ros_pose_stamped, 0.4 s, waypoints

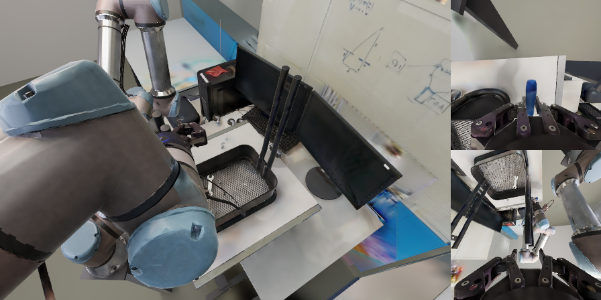R 313 -197 590, -27 85 -46, -95 -30 0, 55. L 185 31 84, 22 11 -97, -45 89 0, 25. Camera 438 -502 941, -1 58 -81, 100 2 0
right_pose: {position: {x: 0.3125, y: -0.1972, z: 0.5899}, orientation: {x: -0.689, y: 0.504, z: 0.421, w: 0.307}}
right_gripper: {position: 0.0552}
left_pose: {position: {x: 0.1845, y: 0.0315, z: 0.0844}, orientation: {x: -0.230, y: 0.965, z: 0.027, w: 0.121}}
left_gripper: {position: 0.0245}

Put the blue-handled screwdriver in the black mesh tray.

right_pose: {position: {x: 0.3126, y: -0.1973, z: 0.5898}, orientation: {x: -0.688, y: 0.504, z: 0.421, w: 0.308}}
right_gripper: {position: 0.0548}
left_pose: {position: {x: 0.2334, y: 0.0339, z: 0.1419}, orientation: {x: 0.043, y: 0.991, z: -0.005, w: 0.127}}
left_gripper: {position: 0.0005}
